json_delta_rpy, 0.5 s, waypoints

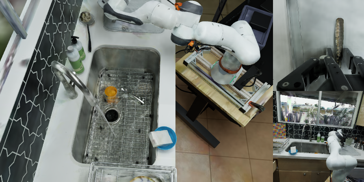R 235 -784 268, -31 -29 -91, -67 74 0, 26. Camera 925 188 1346, -31 -34 -89, -74 67 0

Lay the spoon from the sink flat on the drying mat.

{"arm": {"position": {"x": 44.2, "y": 59.9, "z": 48.3}, "rotation": {"roll": 0.2, "pitch": 0.2, "yaw": -10.9}, "grip": 0.36}}
